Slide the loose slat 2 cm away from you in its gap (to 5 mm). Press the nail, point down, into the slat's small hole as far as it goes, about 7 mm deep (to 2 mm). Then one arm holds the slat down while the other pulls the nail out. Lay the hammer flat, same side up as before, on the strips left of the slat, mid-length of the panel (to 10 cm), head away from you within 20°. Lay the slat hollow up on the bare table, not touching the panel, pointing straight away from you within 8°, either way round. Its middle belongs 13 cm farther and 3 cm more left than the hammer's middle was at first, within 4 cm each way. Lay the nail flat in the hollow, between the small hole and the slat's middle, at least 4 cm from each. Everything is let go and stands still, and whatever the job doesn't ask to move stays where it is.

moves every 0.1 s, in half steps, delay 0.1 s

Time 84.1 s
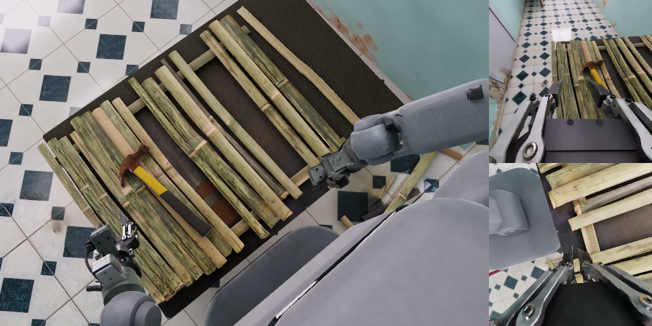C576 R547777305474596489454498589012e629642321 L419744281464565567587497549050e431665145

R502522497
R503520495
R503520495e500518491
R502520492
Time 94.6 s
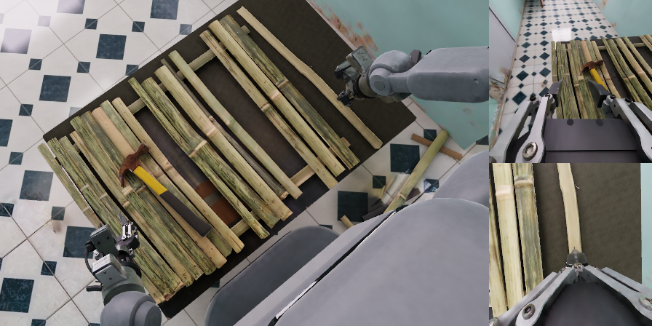C576 R564781367483596522577499564000e630642321 L419744281464565567587497549050e431665145

R503502499
hold
R503504499500502500500
R503508499
R504514497500502500500
R503518495
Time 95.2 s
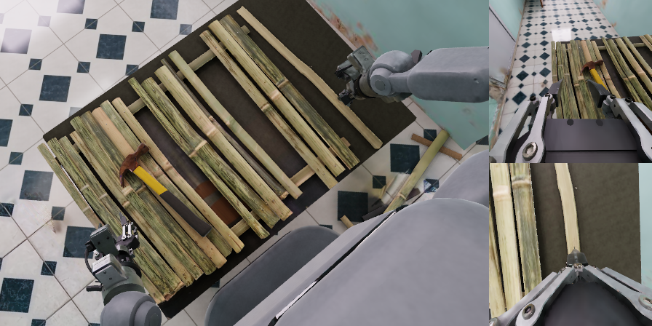C576 R565782368483596523578499563000e630642321 L419744281464565567587497549050e431665145

R502518492
R501516494
R499512493
R501508494
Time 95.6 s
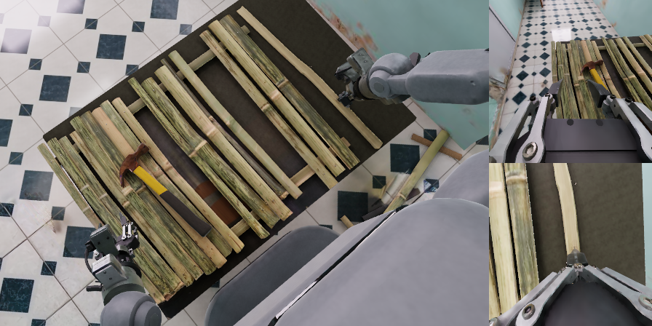C576 R565784368483596523578499563000e629644321 L419744281464565567587497549050e431665145

R499506493
R498506495
R498506495
R500504496
R500502496
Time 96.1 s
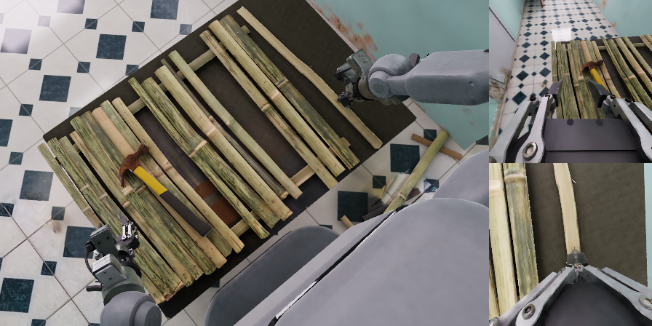C576 R565785368483596523578499563000e629644321 L419744281464565567587497549050e431665145

R500502496
hold
R499500497500502500514
R498500499500502500509
